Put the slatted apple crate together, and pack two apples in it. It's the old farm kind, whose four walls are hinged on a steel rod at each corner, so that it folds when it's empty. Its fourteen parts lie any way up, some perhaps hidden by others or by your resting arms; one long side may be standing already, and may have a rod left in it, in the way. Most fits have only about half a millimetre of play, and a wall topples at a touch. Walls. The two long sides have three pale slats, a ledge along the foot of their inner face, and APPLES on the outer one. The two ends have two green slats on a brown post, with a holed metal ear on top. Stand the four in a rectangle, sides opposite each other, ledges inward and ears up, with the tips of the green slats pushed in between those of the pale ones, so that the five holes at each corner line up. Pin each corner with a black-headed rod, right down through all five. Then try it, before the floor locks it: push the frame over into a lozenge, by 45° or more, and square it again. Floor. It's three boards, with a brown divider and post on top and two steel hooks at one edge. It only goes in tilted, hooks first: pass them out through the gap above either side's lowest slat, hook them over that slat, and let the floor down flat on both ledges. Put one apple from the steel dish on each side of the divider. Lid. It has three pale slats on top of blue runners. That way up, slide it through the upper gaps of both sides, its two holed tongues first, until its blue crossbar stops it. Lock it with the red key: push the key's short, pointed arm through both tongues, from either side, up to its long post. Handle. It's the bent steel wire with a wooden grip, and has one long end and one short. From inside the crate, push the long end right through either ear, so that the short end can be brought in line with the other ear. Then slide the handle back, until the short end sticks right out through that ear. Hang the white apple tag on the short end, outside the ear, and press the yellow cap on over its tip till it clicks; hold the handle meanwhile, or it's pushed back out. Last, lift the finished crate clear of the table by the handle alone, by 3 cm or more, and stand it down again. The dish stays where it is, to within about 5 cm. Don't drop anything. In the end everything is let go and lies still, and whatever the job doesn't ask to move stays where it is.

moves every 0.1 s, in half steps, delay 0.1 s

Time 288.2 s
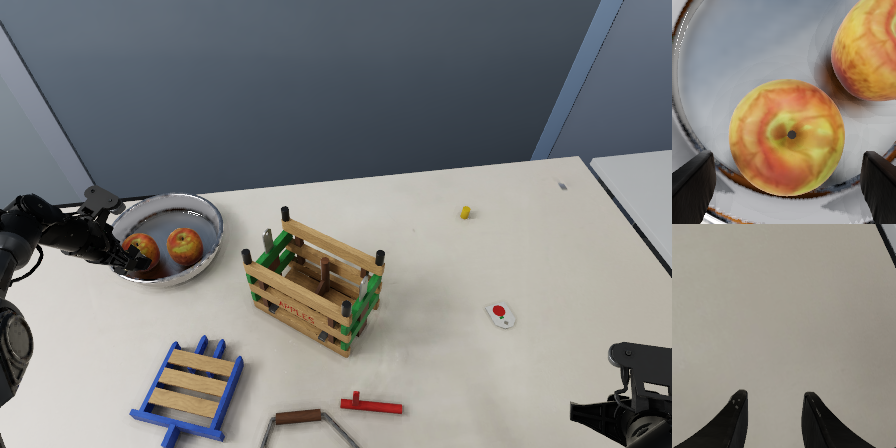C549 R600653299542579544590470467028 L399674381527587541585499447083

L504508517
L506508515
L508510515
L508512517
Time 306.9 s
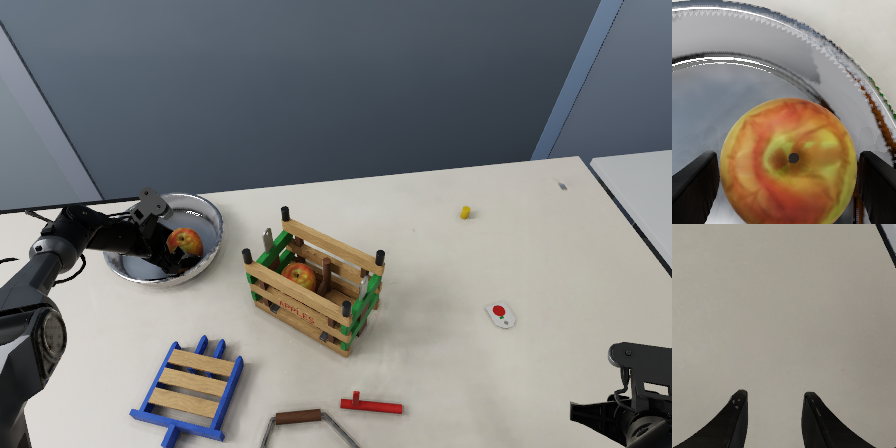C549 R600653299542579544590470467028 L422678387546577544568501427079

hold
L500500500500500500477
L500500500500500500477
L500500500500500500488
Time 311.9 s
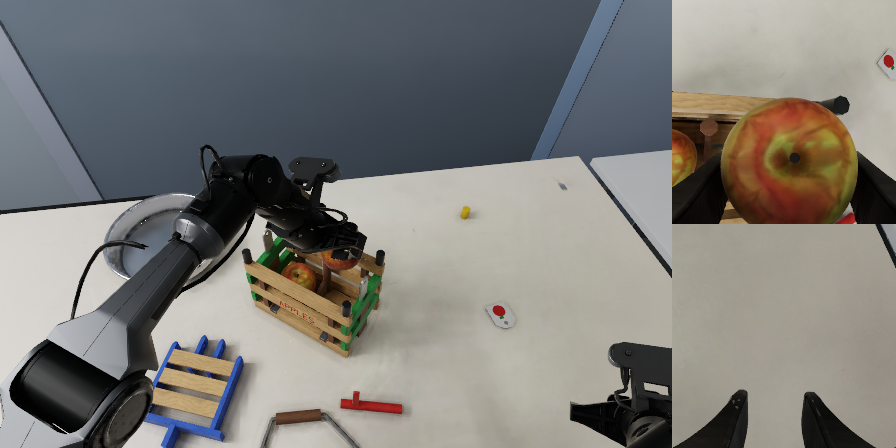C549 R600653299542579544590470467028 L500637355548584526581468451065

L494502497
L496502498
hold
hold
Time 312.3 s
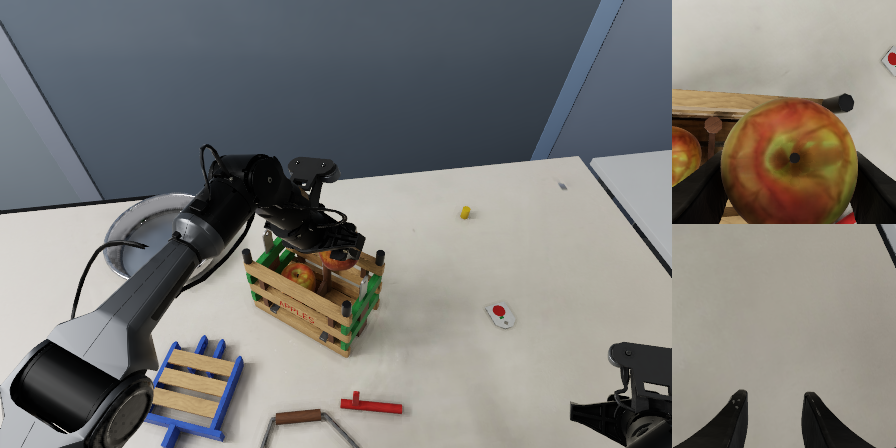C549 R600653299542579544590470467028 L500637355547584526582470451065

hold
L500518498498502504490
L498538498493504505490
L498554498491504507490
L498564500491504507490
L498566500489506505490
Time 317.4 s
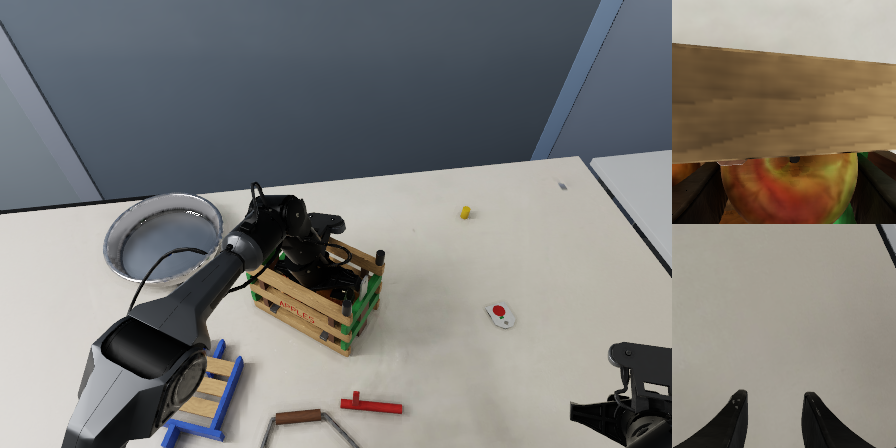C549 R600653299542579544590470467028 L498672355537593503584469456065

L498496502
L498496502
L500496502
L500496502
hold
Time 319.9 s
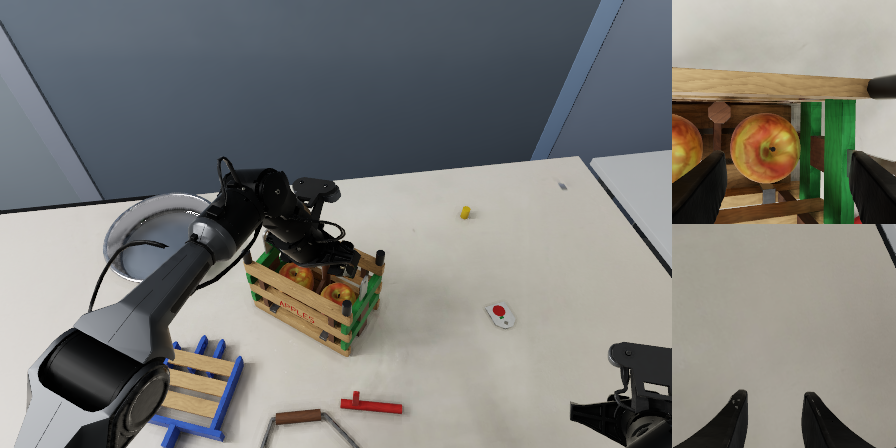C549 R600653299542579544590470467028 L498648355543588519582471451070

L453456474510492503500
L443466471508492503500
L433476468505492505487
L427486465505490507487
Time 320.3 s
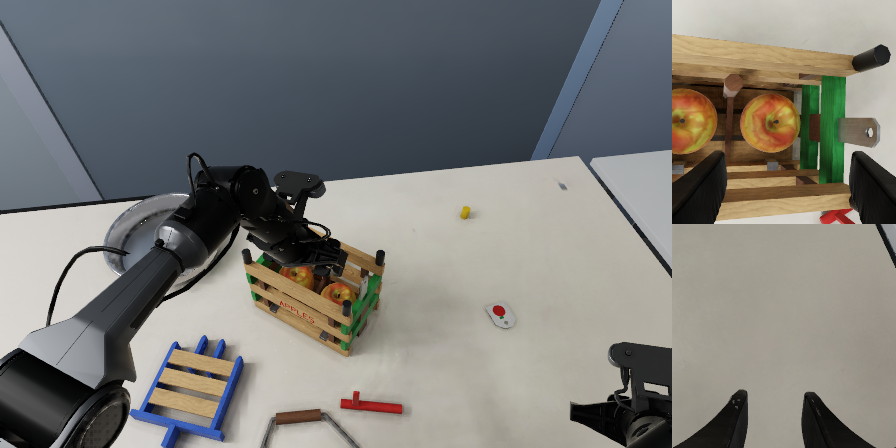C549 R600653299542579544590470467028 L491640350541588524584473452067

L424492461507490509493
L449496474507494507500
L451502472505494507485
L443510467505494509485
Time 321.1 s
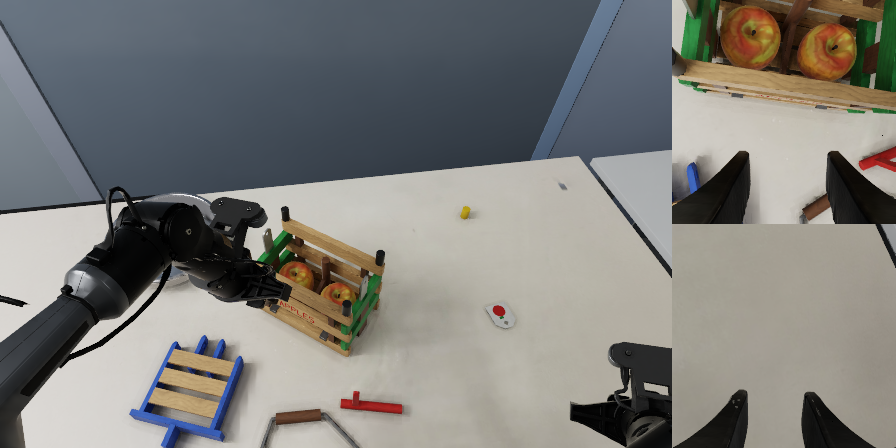C549 R600653299542579544590470467028 L471640337531591528590482460040

L439532455503492510492
L453522468503494508500
L457526469503494508500
L454532464501494508500
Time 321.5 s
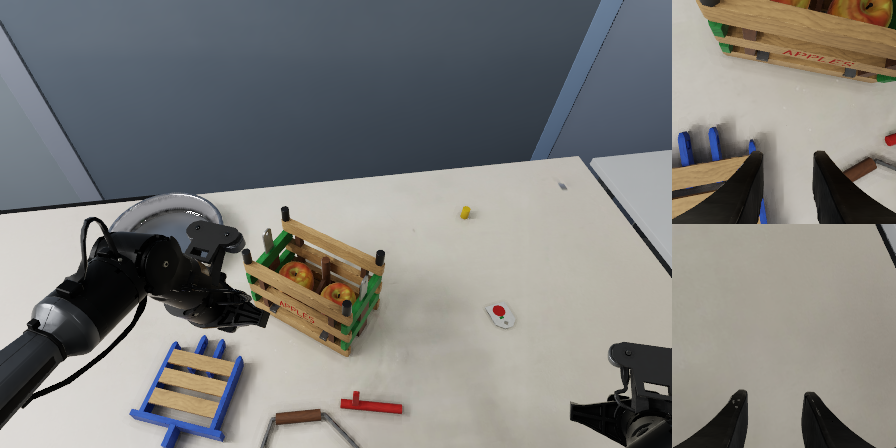C549 R600653299542579544590470467028 L462644330525592529592487462028

L445540455501492510500
L460532467501494508500
L462532467501494506500
L458538463501494508500
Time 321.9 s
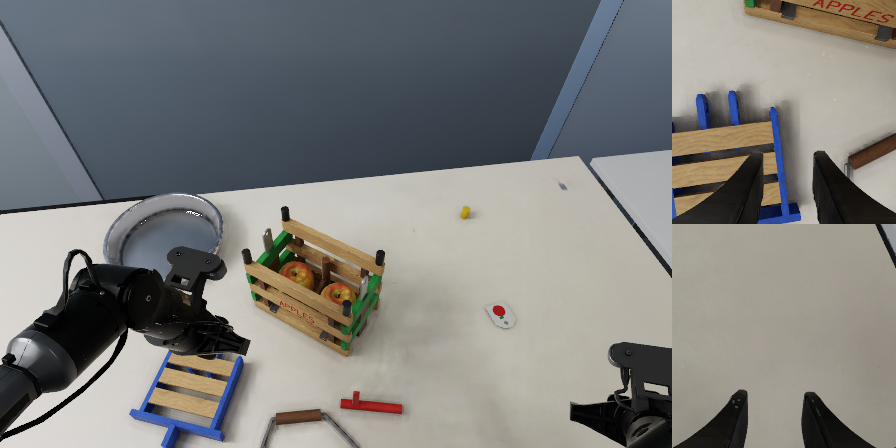C549 R600653299542579544590470467028 L455649323520594529593491465028

L451546452501492508500
L464536466501494508500
L466538466499494506500
L464542462499494506500
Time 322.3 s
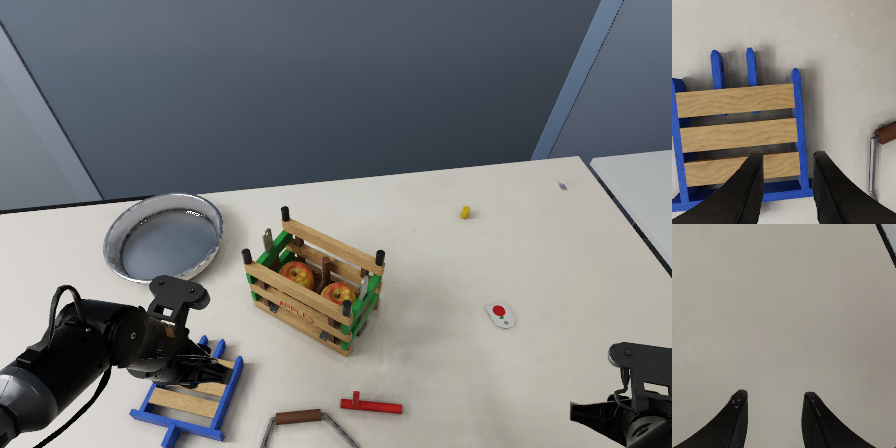C549 R600653299542579544590470467028 L448655315515595528595495468028

L457552451497494508500
L468538464499496506500
L468540464499496506500
L468542462499496506500
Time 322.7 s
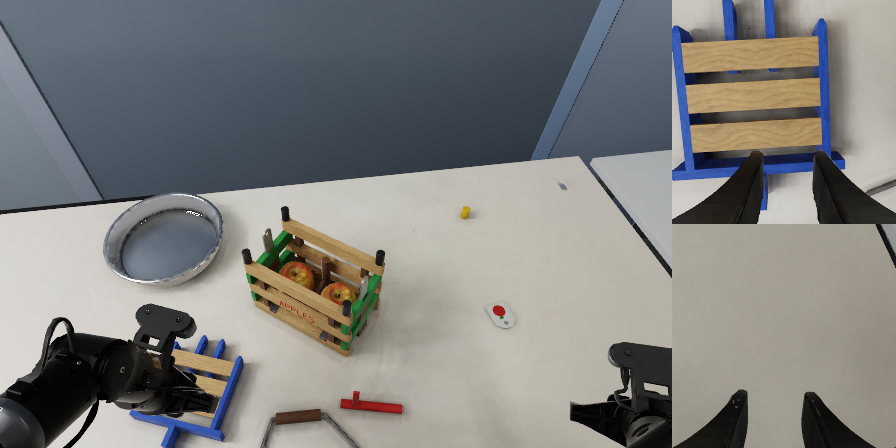C549 R600653299542579544590470467028 L442662308510596526596497471028

L467546458497494506500
L472542463497494506500
L477534469498496504500
L483528476500496504500
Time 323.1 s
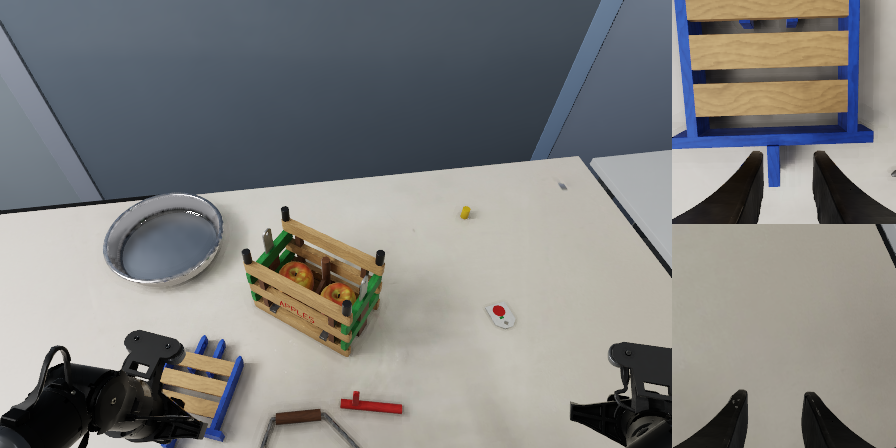C549 R600653299542579544590470467028 L438669301507597523596500473028

L486524480
L488522482500498502500
L492518485
L491516487500498502500
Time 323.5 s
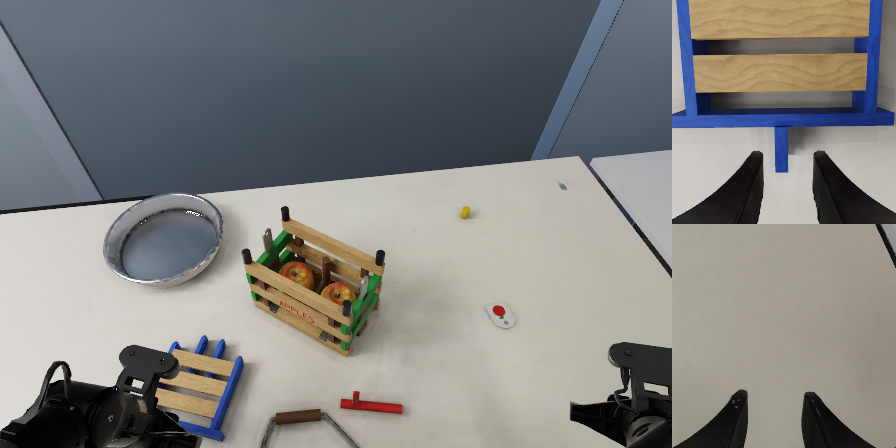C549 R600653299542579544590470467028 L435672297505598522597501475028

L493516489
L491516489
L493514489500498500500
L495510491
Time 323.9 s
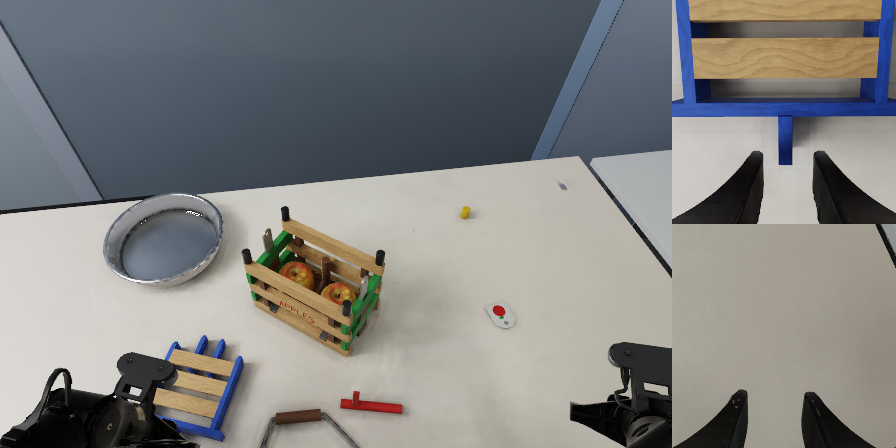C549 R600653299542579544590470467028 L434674296504598521597501476028

L496506496
L498506498
L500504498
L500504498
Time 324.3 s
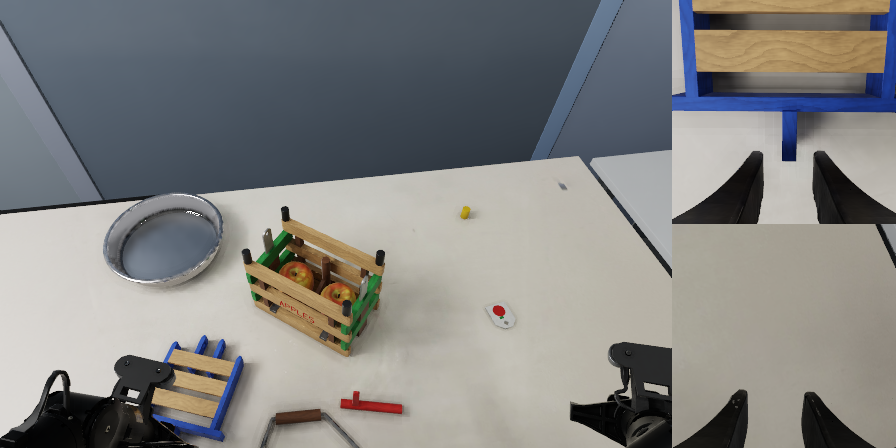C549 R600653299542579544590470467028 L434674295504598521597501477028

L500504498
L500504498
hold
hold
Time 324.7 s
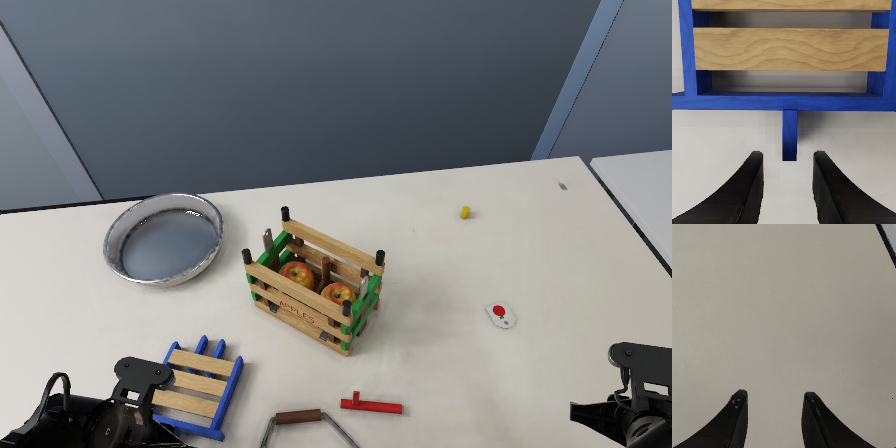C549 R600653299542579544590470467028 L434675295504598521597501477028

hold
hold
L502516504
L503528506
L503532506
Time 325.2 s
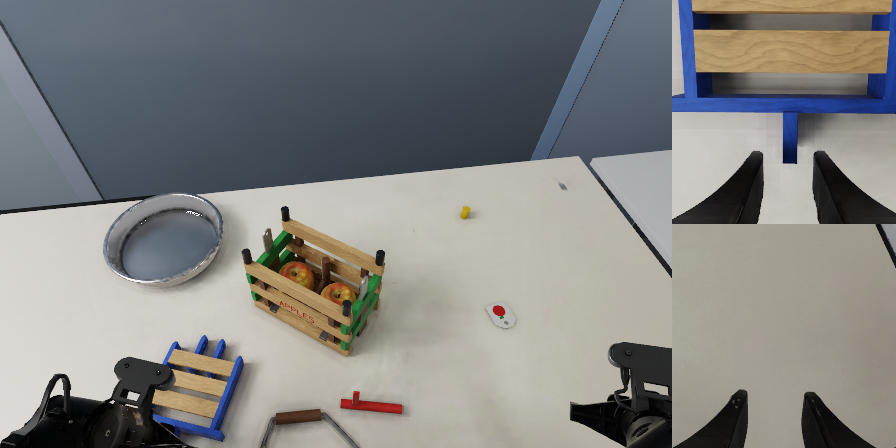C549 R600653299542579544590470467028 L434676296504597522597501477028

L502532504
L502530504
L504528502
L502522500
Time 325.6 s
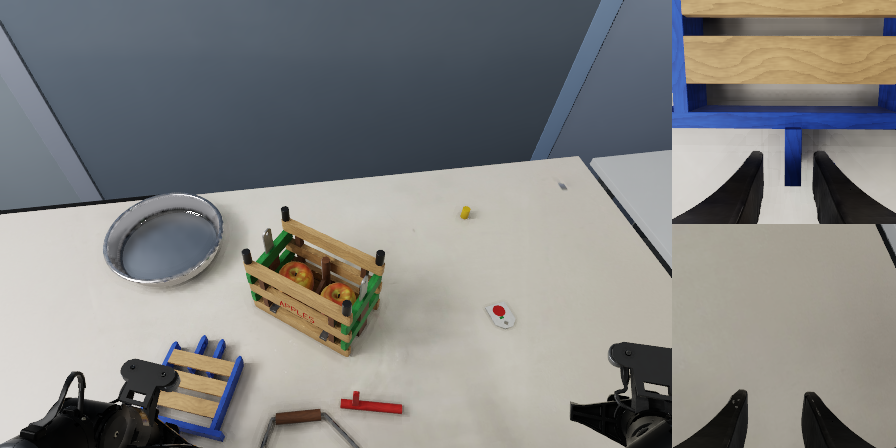C549 R600653299542579544590470467028 L434680297504597523597502476028

L502520500
L502520498
L502522500
L502522498
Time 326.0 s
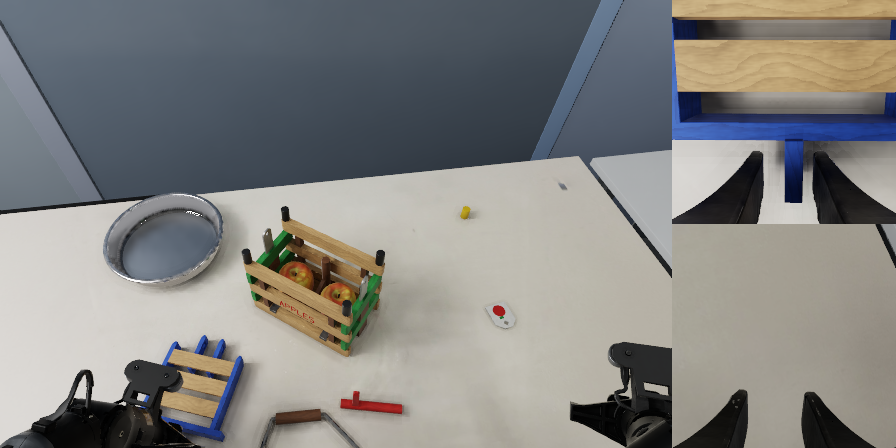C549 R600653299542579544590470467028 L434683298504597523597502476028

L502516496
L502510496
L503508494
L503508494
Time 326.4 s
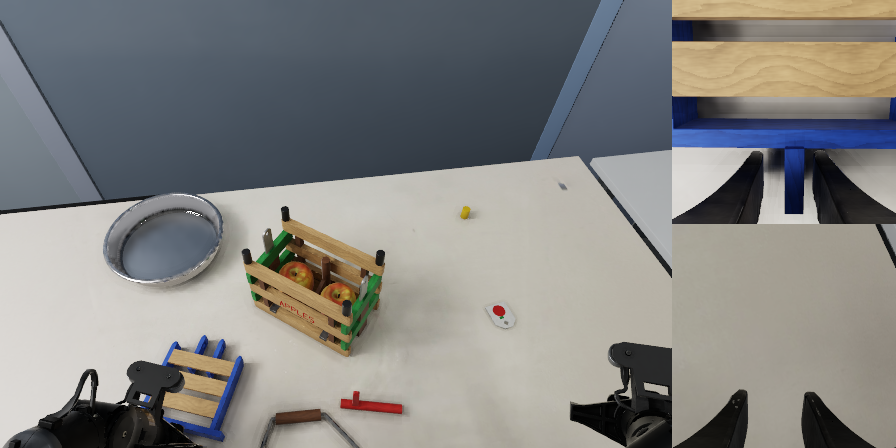C549 R600653299542579544590470467028 L434684298504597523597502476028

L503508494
L503508494
L500506496
hold
hold
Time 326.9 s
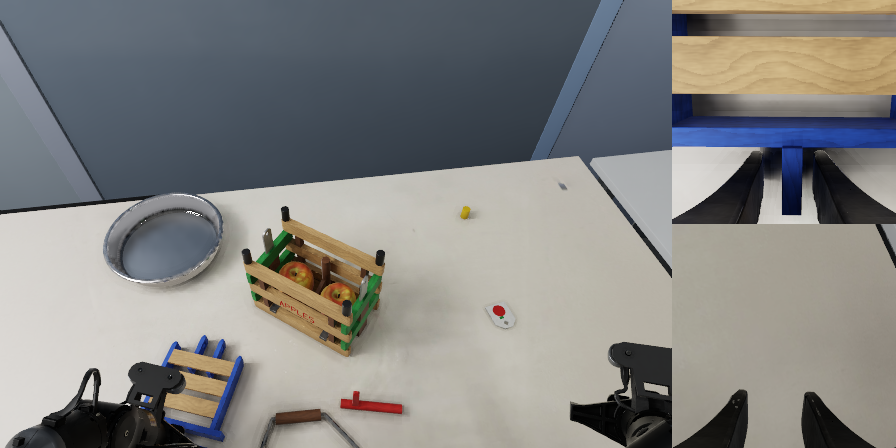C549 R600653299542579544590470467028 L434685298504598522597501477028

hold
hold
L500500500500500500472
L500500500500500500472
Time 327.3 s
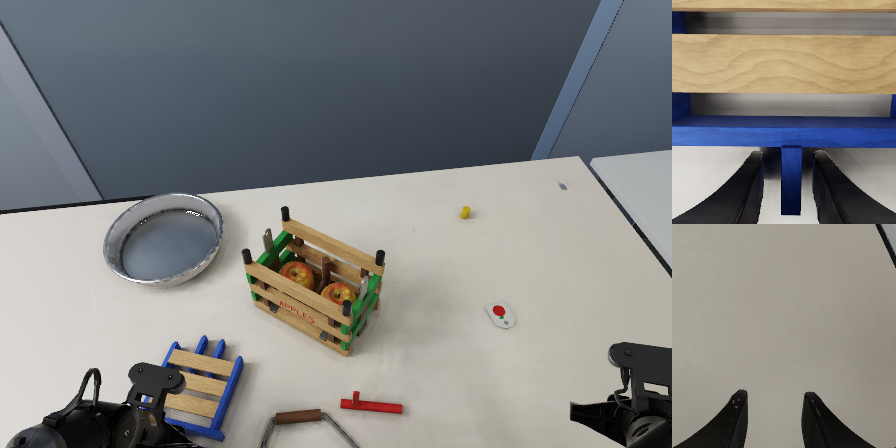C549 R600653299542579544590470467028 L434685297504598521597501477021

L500500500500500500486
L500500500500500500492
L500500500500500500492
L500500500500500500492
L500476500
L500454500
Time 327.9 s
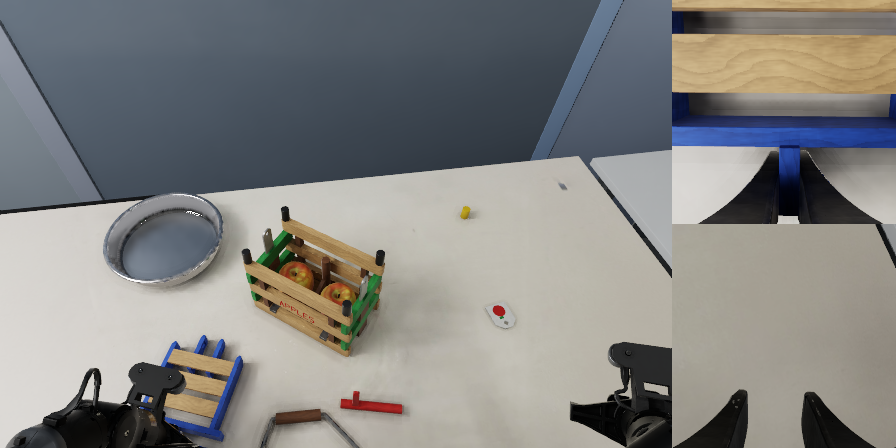C549 R600653299542579544590470467028 L434685297504598521597501477009

L529434511500512500492
L559422527502526498492
L586414538504538498492
L600412538506542499492
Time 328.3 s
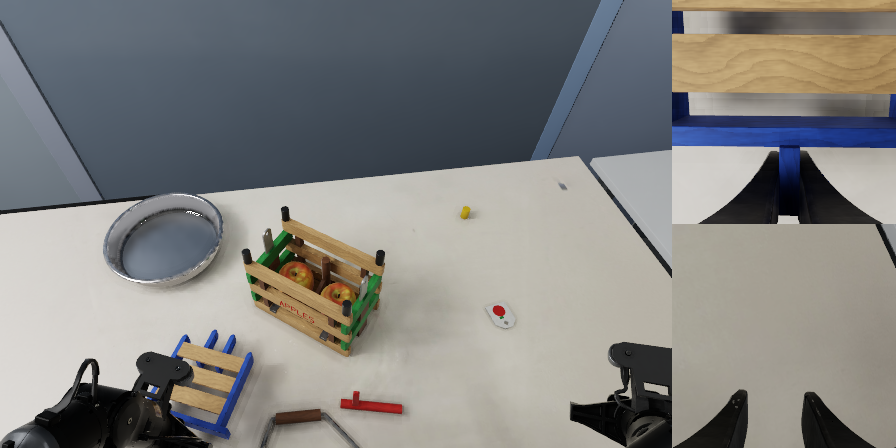C549 R600653299542579544590470467028 L440677298506598519595500469009

L597420533506538501492
L587428528504532500492
L552452518502520500492
L523474509502510502492
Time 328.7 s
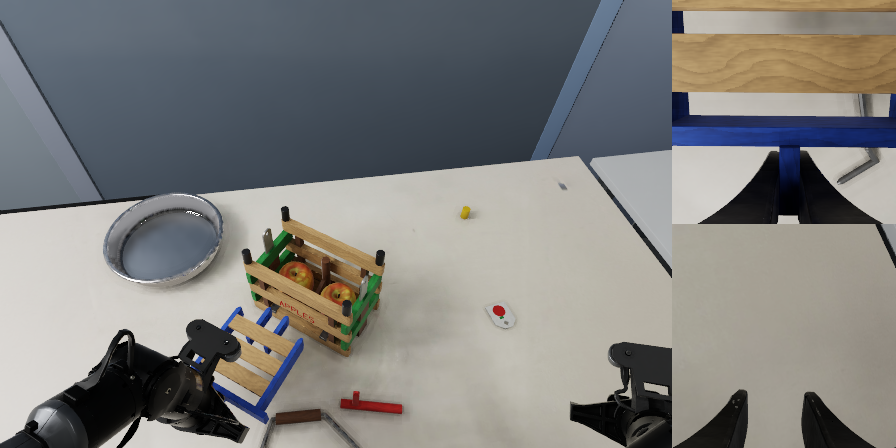C549 R600653299542579544590470467028 L455665304511597519587500450009

L506488503
L502492504
L501490506
L501490506
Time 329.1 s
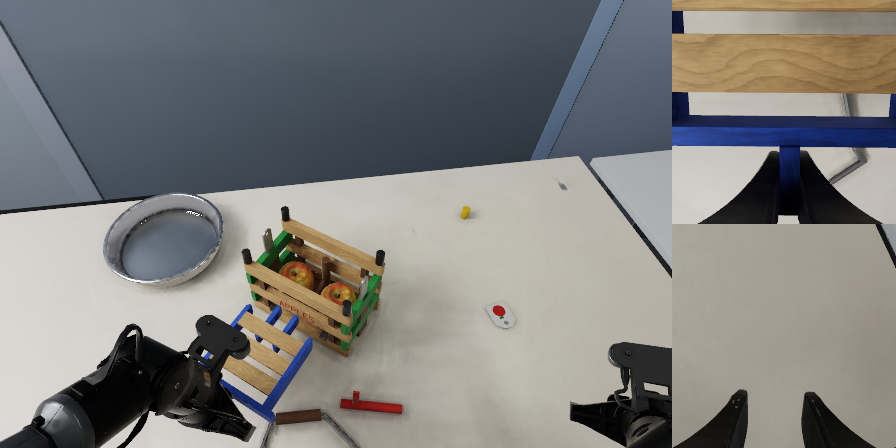C549 R600653299542579544590470467028 L457664304511598519585500448009

L501492506
L502494504
L500496502
hold
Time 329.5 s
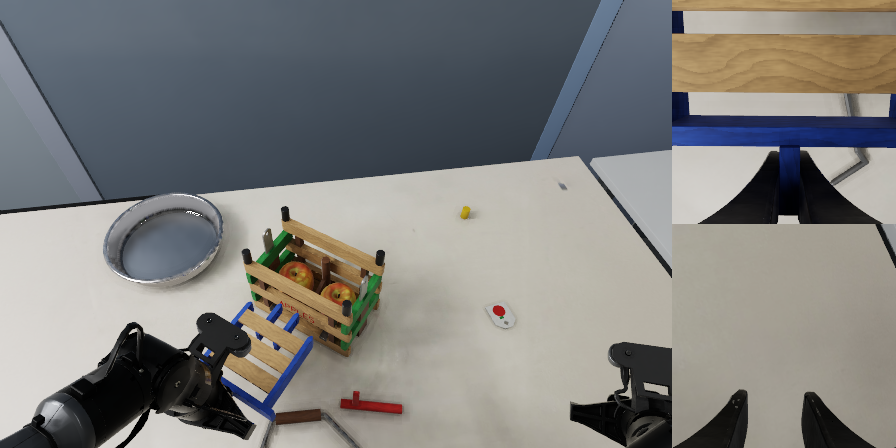C549 R600653299542579544590470467028 L457663304510598519585501447009

hold
L509498507500496498492
L518498514500492498492
L522498517500492498492
L520500514498492500492
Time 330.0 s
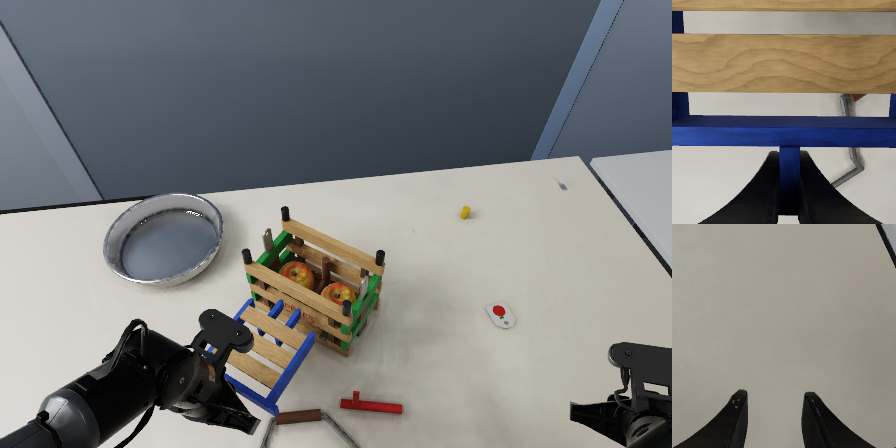C549 R600653299542579544590470467028 L458663306511597520586501450009

L517502512498492500492
L509502507
L507502507
L509502507500496500492
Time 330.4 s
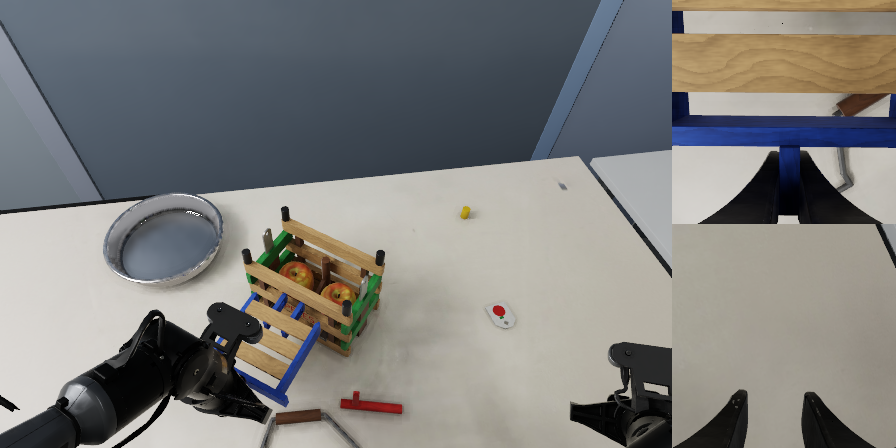C549 R600653299542579544590470467028 L461662308510597520588500453009

L513502510500494500492
L511502509
L507502507
L504502504
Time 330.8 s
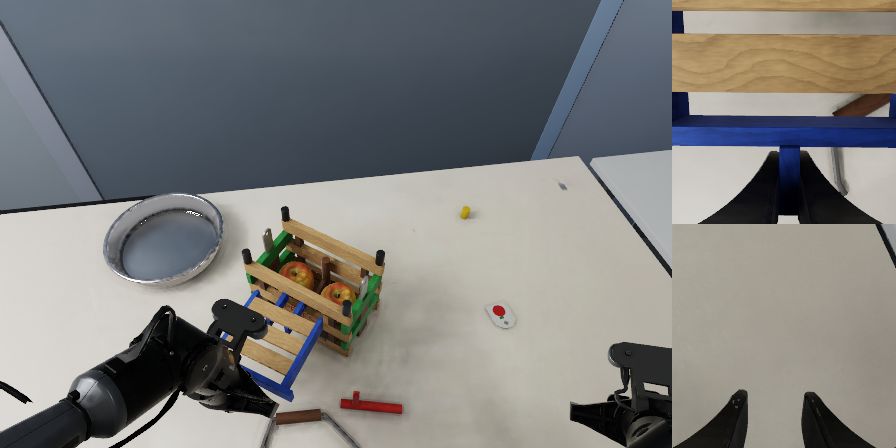C549 R600653299542579544590470467028 L463662309510597520589500455009

L502502502
L500502500
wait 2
L505504507498500502509
L511506511
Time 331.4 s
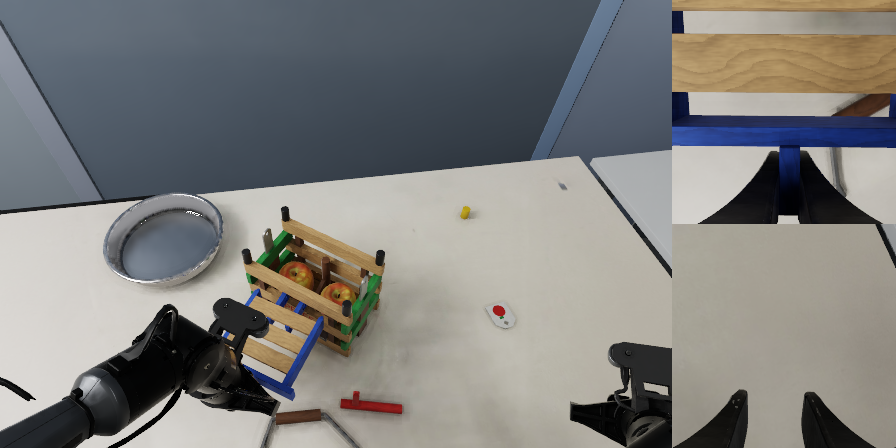C549 R600653299542579544590470467028 L463662310510597520590500455009

L510504515498502502500
L506502517500506502500
L498500518500510500500
L492500519500514500500
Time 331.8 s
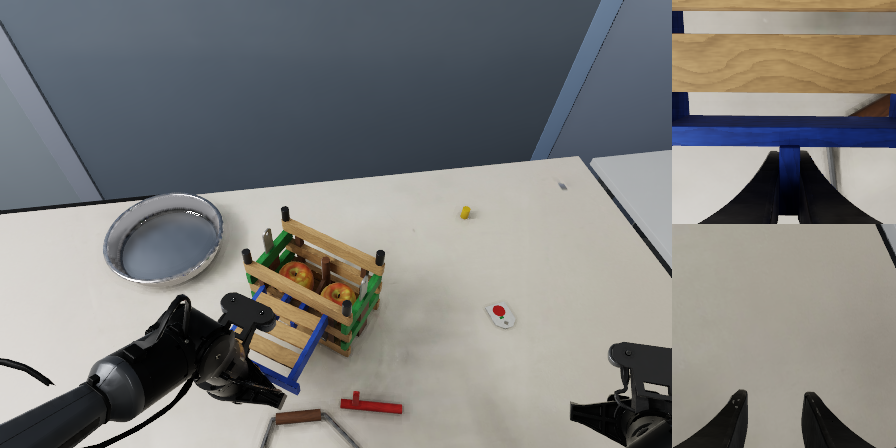C549 R600653299542579544590470467028 L465663312509598520589501455009

L494502519500514500500
L498502518500510500500
L501502512498506500500
L503500510
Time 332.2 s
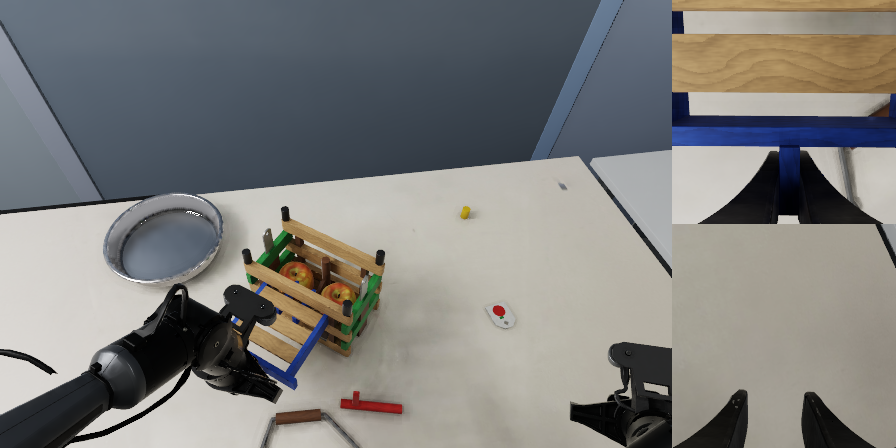C549 R600653299542579544590470467028 L464663315510598520586502449009

L507502513
L509502513
L505502509
L502502504
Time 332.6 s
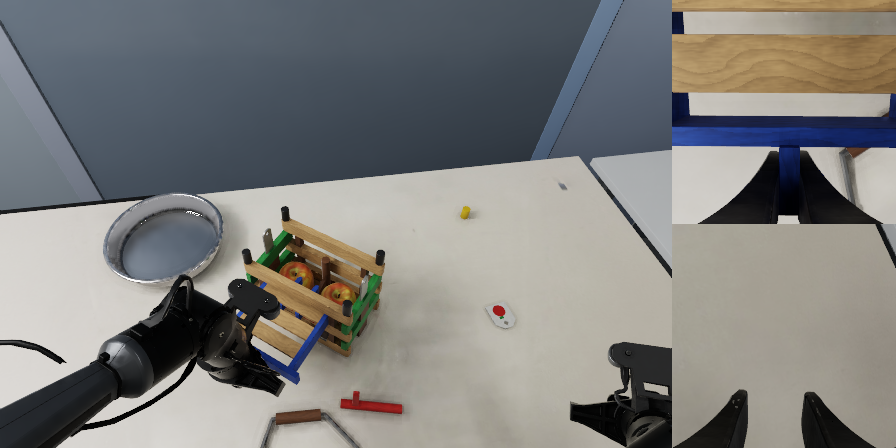C549 R600653299542579544590470467028 L465663317510598519585502448009

hold
hold
hold
L507502511500500500490
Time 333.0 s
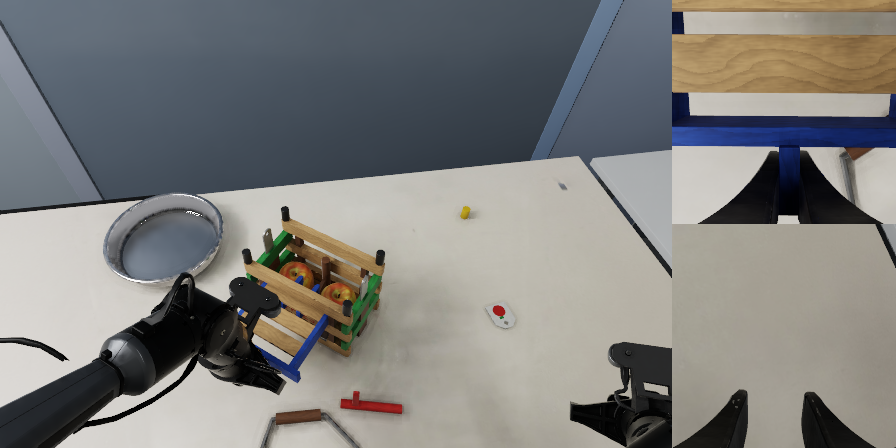C549 R600653299542579544590470467028 L465663318510598519585502448009

L514502522
L519502528
L519500530
L519500530
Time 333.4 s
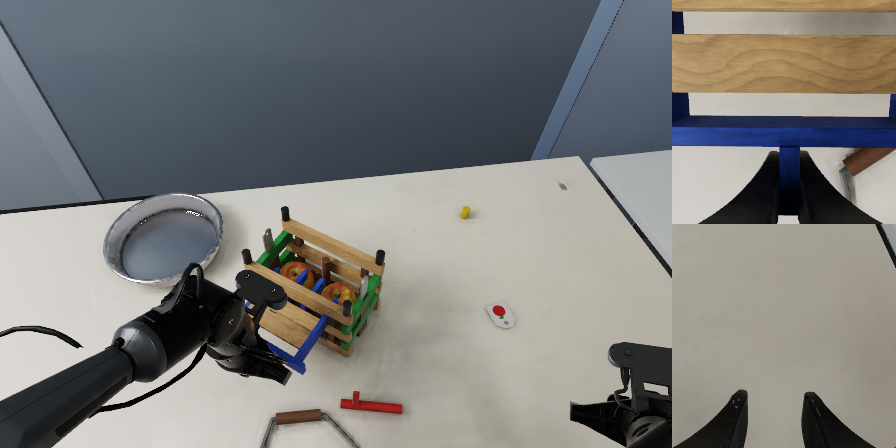C549 R600653299542579544590470467028 L467663322510598520585502448009

L518500532
L520498533
L520498533
L517500528500498498492
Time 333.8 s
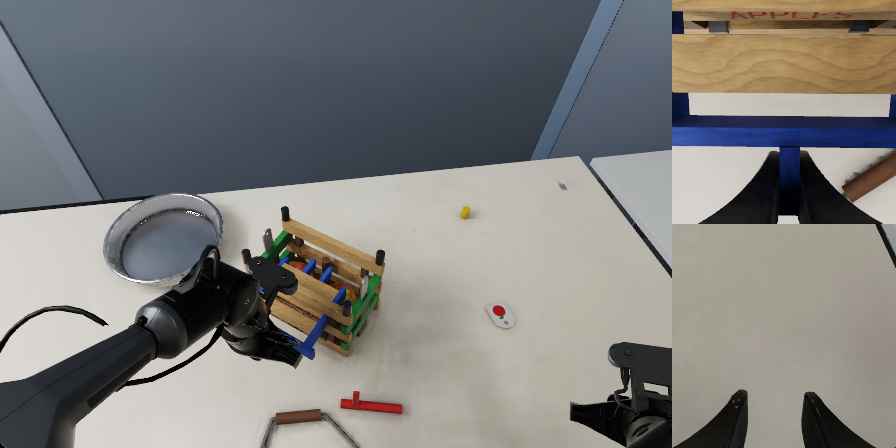C549 R600653299542579544590470467028 L471663328510598519585502447009

L515498524
L514498520
L511500513
L509498511
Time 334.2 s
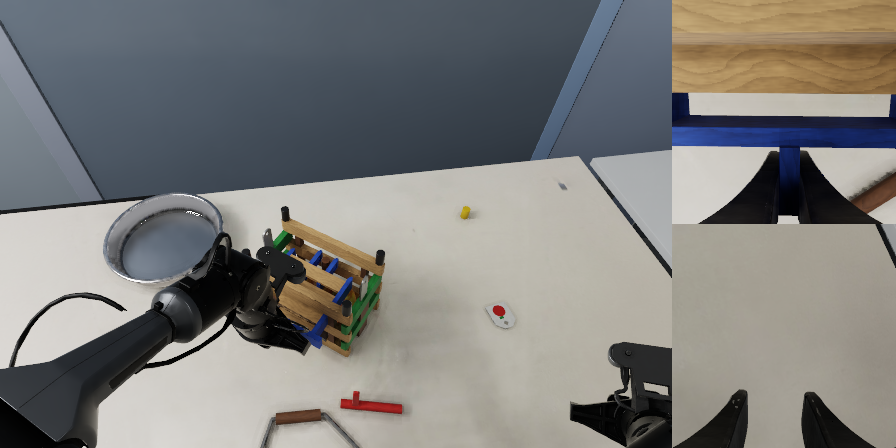C549 R600653299542579544590470467028 L473663332510597520585502447009

L509498511
L511498511
L511498513
L509500511
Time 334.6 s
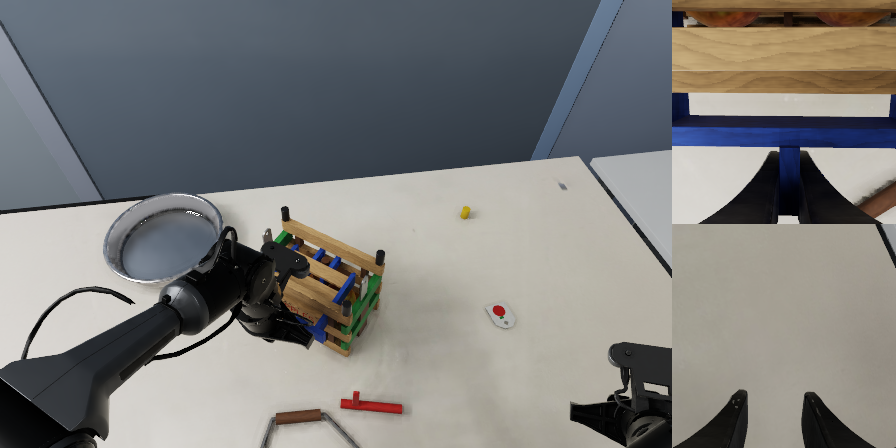C549 R600653299542579544590470467028 L474663334510598520585502447009

L505500505
hold
hold
hold
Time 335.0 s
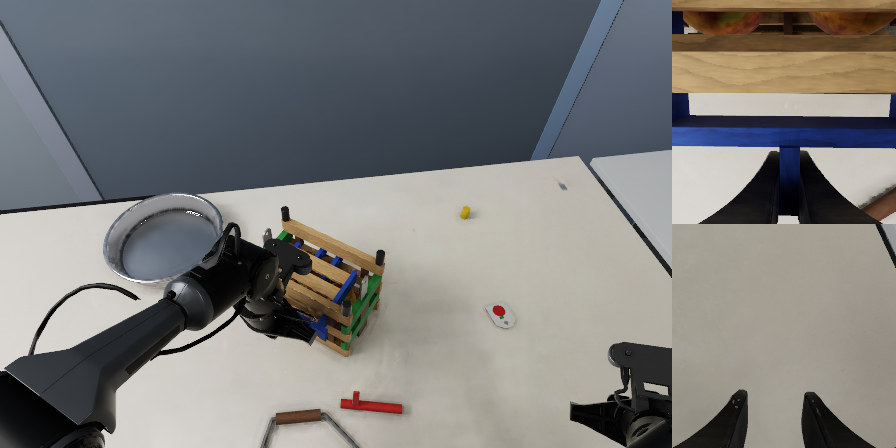C549 R600653299542579544590470467028 L475663335510598520585502447009

L504498504
L507498511
L507498511
L509498511
L509498511
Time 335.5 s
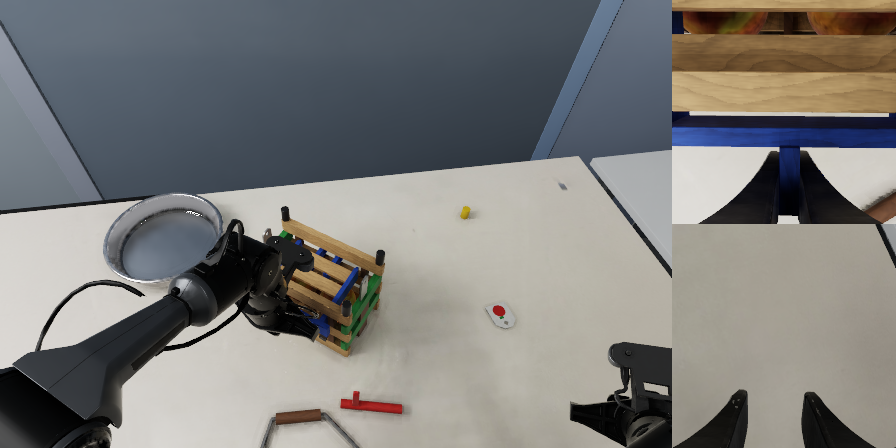C549 R600653299542579544590470467028 L476663336510598519585501448009

L507498509
L507498511
L509498513
L509498513
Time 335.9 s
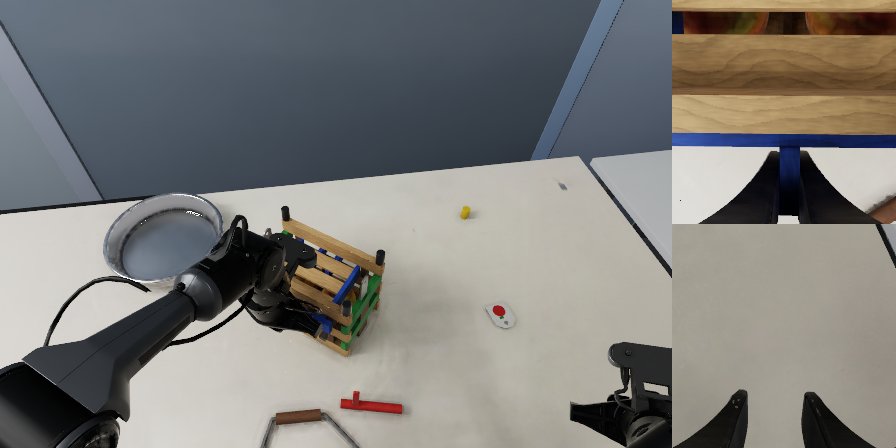C549 R600653299542579544590470467028 L477663338510598519585501448009

L505498509
L503498506
L503500506
L503500506
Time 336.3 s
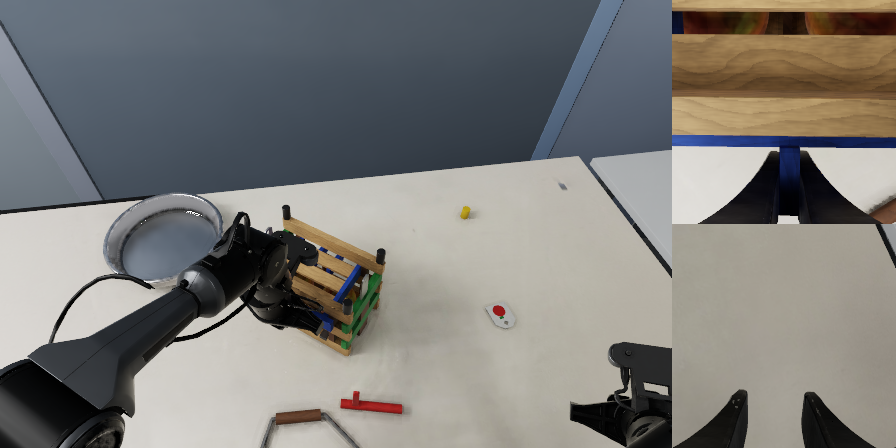C549 R600653299542579544590470467028 L477663338510598518585501448009

L503498506
L503500506
L504500504
L502500504
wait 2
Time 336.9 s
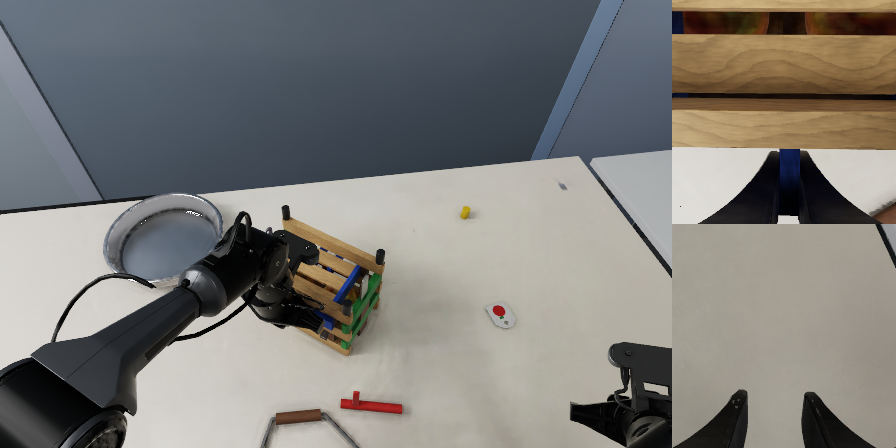C549 R600653299542579544590470467028 L478663339510598519586501448009

hold
R485502504500490502500 L500498500502502500519
R471506509500480504500 L500498500500502500519
R450508512497466506500 L500498500500502500514
R436512515495458507500 L498500496
R428514514493454507500 L499500494
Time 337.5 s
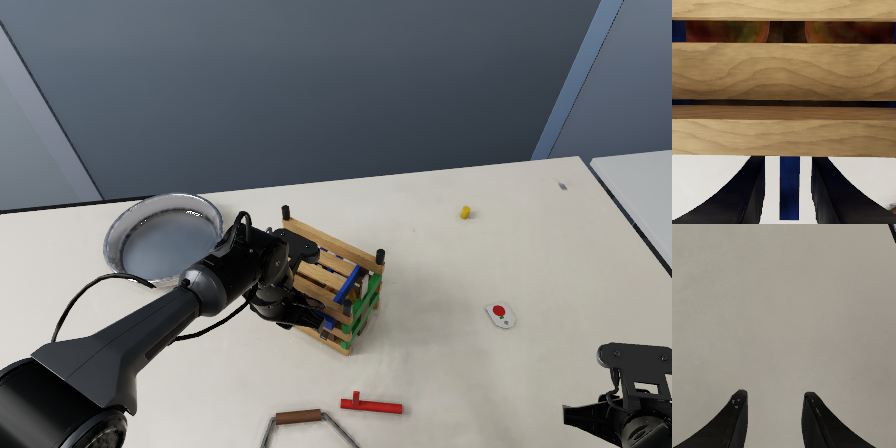C549 R595653300536580547593471478028 L478663340511597520586501448027

R426514512491452507500 L497500494
R424512509489452507500 L495482491498498502500
R423510507487452505500 L491464487
R421508507487452505500 L486450484498496500500
